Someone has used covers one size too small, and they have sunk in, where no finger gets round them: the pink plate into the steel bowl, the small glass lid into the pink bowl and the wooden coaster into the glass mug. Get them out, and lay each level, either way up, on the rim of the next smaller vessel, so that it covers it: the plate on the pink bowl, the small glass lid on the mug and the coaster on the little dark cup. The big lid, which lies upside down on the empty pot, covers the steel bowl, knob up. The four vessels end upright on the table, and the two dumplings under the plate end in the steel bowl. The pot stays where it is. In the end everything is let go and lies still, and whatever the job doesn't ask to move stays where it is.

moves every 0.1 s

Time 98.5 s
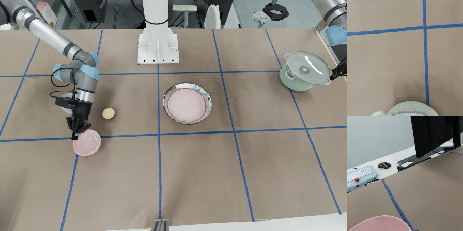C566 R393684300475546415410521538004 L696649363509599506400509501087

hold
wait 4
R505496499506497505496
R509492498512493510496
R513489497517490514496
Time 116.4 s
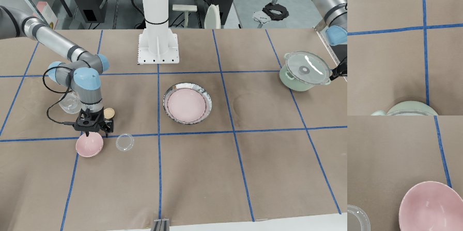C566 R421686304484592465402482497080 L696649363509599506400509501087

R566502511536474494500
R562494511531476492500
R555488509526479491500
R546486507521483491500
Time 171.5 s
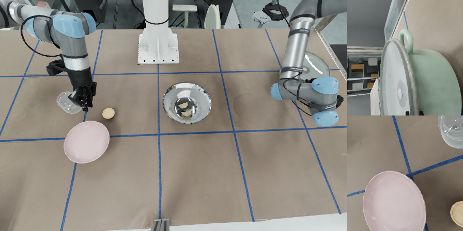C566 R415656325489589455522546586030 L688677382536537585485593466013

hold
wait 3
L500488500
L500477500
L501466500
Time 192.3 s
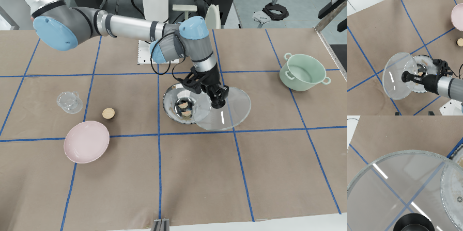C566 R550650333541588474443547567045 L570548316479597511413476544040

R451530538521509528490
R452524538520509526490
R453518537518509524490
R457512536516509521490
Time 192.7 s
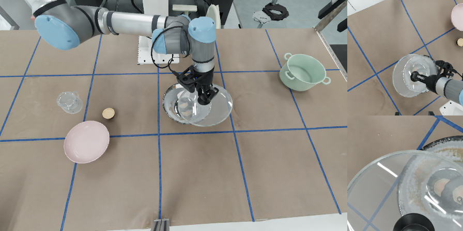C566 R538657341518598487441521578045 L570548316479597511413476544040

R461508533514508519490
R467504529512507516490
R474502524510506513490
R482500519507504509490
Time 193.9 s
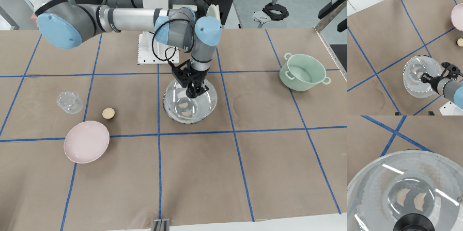C566 R527658350499600500446500584045 L570548316479597511413476544040

hold
hold
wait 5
R497503498
R494507497
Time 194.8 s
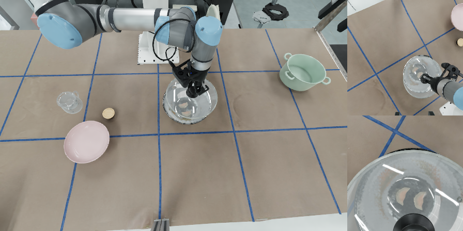C566 R527659351500600500446500584045 L570548316479597511413476544040

R492510496
R490512496
R490512496
R491511496
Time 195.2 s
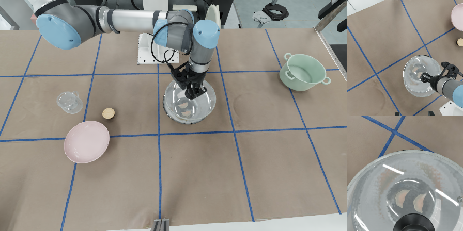C566 R526661350499600500446499584045 L570548316479597511413476544040

R491511496
R492510496
R492509496
R494509496
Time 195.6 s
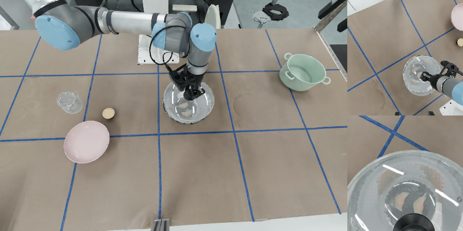C566 R524664350500600500446499584045 L570548316479597511413476544040

R494508497
R495508497
R495508497
R496508497
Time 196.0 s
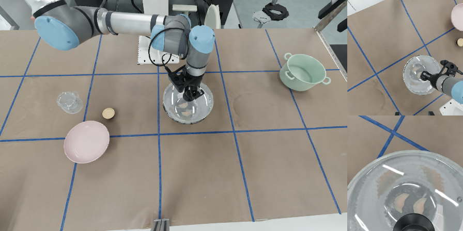C566 R524665350500600500445500584045 L570548316479597511413476544040

R496507498
R496507498
R496507498
R497507499
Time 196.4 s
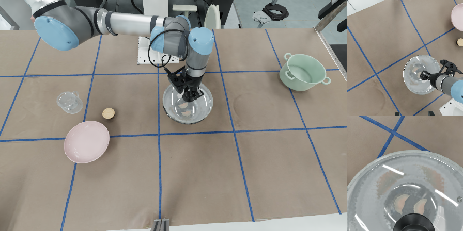C566 R524666349500600500445500584045 L570548316479597511413476544040

R497507499
R497506499
R497506499
R498507500
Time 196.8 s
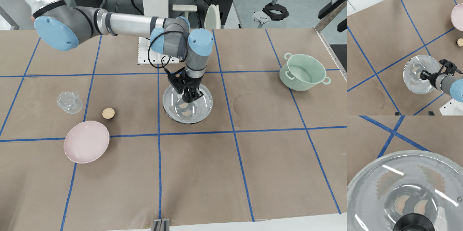C566 R523667349500600500446500584045 L570548316479597511413476544040

R498507500
R498507500
R498507500
R497506500
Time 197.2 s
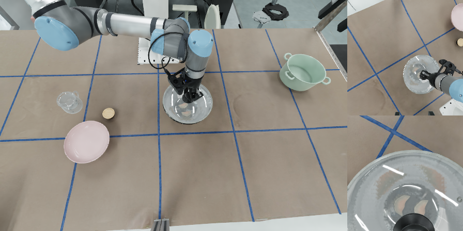C566 R524668349500600500446500584045 L570548316479597511413476544040

R497505500
R497504500
R497504500
R498503500
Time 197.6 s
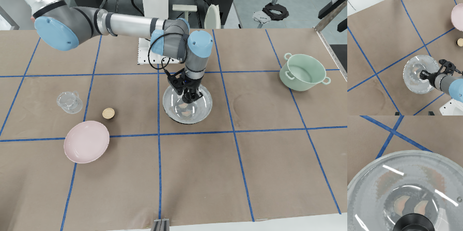C566 R523669349500600500446500584045 L570548316479597511413476544040

R498503500
R499502500
hold
hold
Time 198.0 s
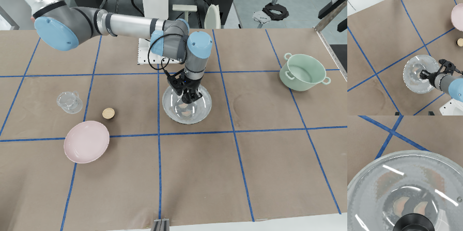C566 R523669349499600500446499584045 L570548316479597511413476544040

hold
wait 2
R500499500500500500525
R500499500500500500525
R500499500500500500525
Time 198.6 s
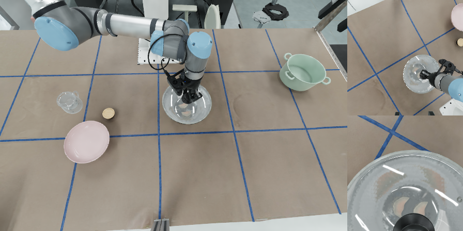C566 R523670349499600500446499584047 L570548316479597511413476544040

R500499500500500500525
R500499500500500500522
R500499500500500500508
R500476500
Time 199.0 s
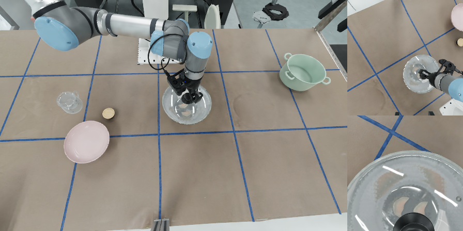C566 R523669349499600500446499584070 L570548316479597511413476544040

R500454500
R500433499
R501418498
R501433499
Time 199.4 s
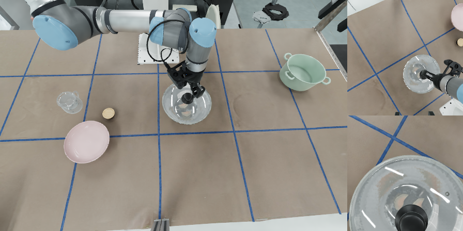C566 R523656349499600500446499584070 L570548316479597511413476544040

R500452499
R500472499
R500485499
R501492499
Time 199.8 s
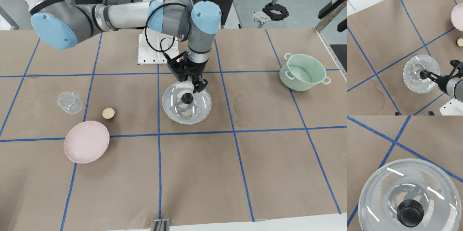C566 R523648349499600500446499584070 L570548316479597511413476544040

R501496499
R501498499
hold
hold
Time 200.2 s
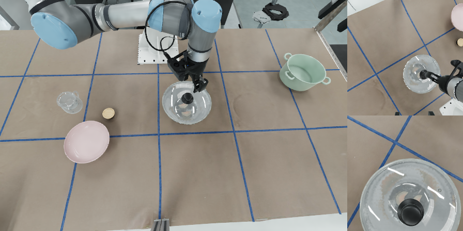C566 R523647349499600500446499584070 L570548316479597511413476544040

hold
hold
hold
hold
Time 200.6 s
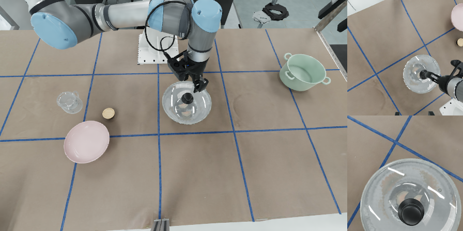C566 R523647349500600500446500584070 L570548316479597511413476544040

hold
hold
hold
hold
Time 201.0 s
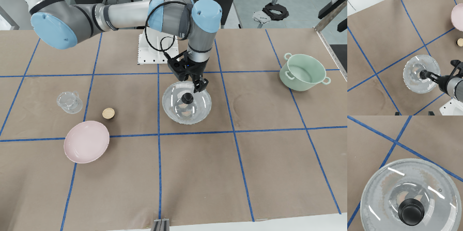C566 R523647349500600500446500584070 L570548316479597511413476544040

hold
hold
hold
hold
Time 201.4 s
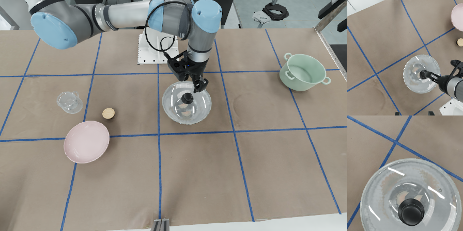C566 R523647349499600500446500584070 L570548316479597511413476544040

done
